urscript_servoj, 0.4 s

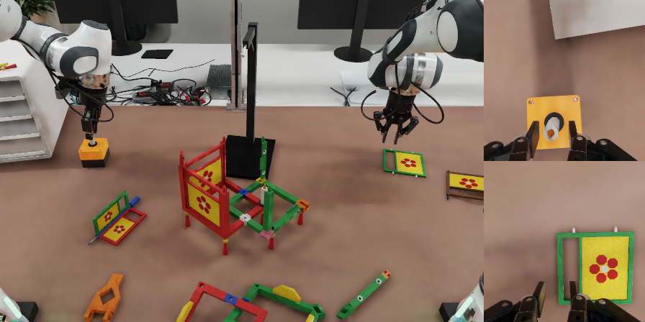R joints 25 31 -23 -111 19 139 5, 622 -486 87, 1 1 -100, -25 -97 -1, 28. L joints 16 32 -31 -106 37 126 -124, 621 460 109, 0 25 -97, 100 1 0, 34. Camera -502 0 817, 81 -1 -59, 0 -100 1
servoj([0.4440, 0.5335, -0.4040, -1.9346, 0.3356, 2.4228, 0.0926]) # right
rq_move(170) # right
servoj([0.2853, 0.5537, -0.5381, -1.8481, 0.6483, 2.2017, -2.1713]) # left
rq_move(153) # left

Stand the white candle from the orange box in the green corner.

rq_move(172) # right
servoj([0.2844, 0.5441, -0.5382, -1.8570, 0.6505, 2.1971, -2.1752]) # left
rq_move(255) # left
